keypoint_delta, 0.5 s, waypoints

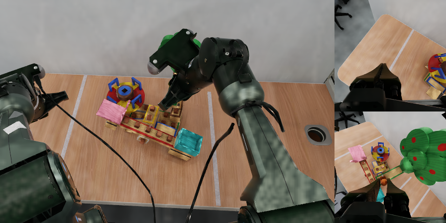R 24 478 408, -30 86 42, 67 -12 73, 15. L -335 570 402, -22 89 41, 87 -1 49, 0. Camera 712, 0 81 58, 100 0 0

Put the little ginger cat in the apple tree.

R499505501509498510488503488 L500500500500500500500500500
